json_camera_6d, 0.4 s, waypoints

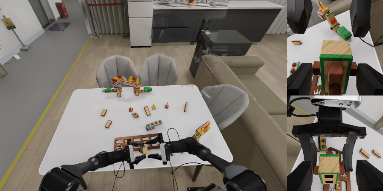R 32 291 699, -93 21 29, -14 -96 23, 51. L -6 316 743, 90 -2 44, 14 96 -25, 54. Camera 907, 0 -69 -72
{"right": {"position": [0.032, 0.291, 0.699], "rotation": [-0.331, -0.174, -0.928, -0.145, -0.962, 0.232], "gripper": 0.051}, "left": {"position": [-0.006, 0.316, 0.743], "rotation": [0.415, -0.284, -0.864, 0.139, 0.959, -0.248], "gripper": 0.054}}

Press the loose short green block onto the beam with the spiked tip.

{"right": {"position": [0.048, 0.294, 0.696], "rotation": [-0.342, -0.189, -0.921, -0.146, -0.957, 0.250], "gripper": 0.052}, "left": {"position": [-0.006, 0.316, 0.744], "rotation": [0.415, -0.286, -0.864, 0.139, 0.958, -0.250], "gripper": 0.012}}
